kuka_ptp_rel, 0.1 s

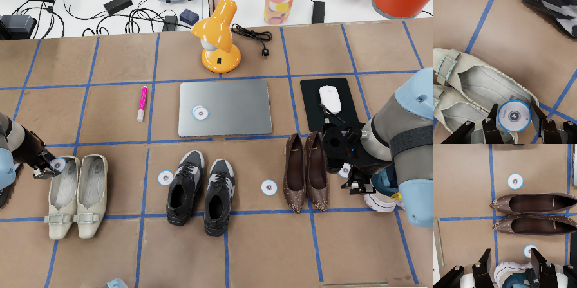R joints 84 -108 124 -106 -90 -93, 356 -273 201, 0 0 -100, 100 -3 0, 57. L joints -59 -93 -124 -53 90 -88, 441 481 97, -1 0 -100, 88 47 -1, 48. Camera 161 -1 815, 42 3 -91, -2 -100 -4

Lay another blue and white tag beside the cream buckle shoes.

R: GRIP(56.9)
L: PTP_REL {A1 1.88, A2 -0.91, A3 -1.52, A4 2.58, A5 0.09, A6 6.10}
L: GRIP(46.6)
